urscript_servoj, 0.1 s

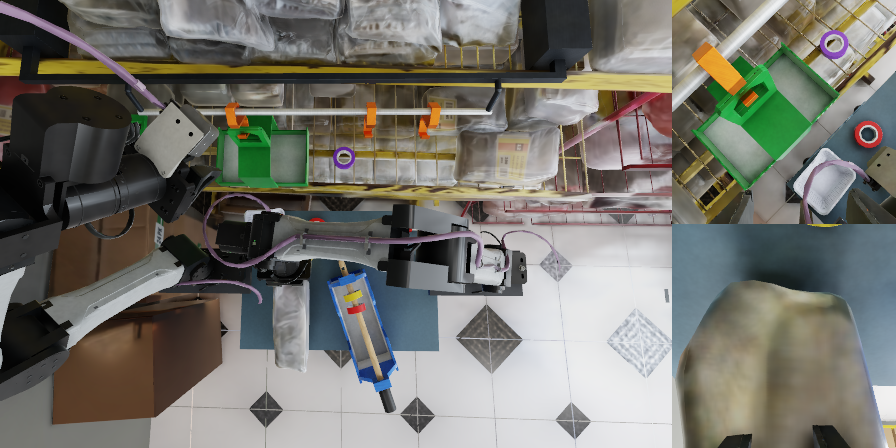R joints 84 128 95 -59 -28 83, -35 109 42, -46 2 -89, 0 -100 -3, 20. L joints -41 54 85 -86 -1 4, 141 191 327, 44 -36 -82, -69 -72 -5, 37. Camera 0 -4 775, 13 2 -99, 1 -100 -2
servoj([1.4635, 2.2261, 1.6596, -1.0371, -0.4805, 1.4493]) # right
rq_move(199) # right
servoj([-0.7150, 0.9438, 1.4805, -1.4970, -0.0131, 0.0719]) # left
rq_move(148) # left

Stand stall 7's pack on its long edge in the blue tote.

servoj([1.4621, 2.2804, 1.6455, -0.9954, -0.4772, 1.4473]) # right
rq_move(255) # right
rq_move(146) # left
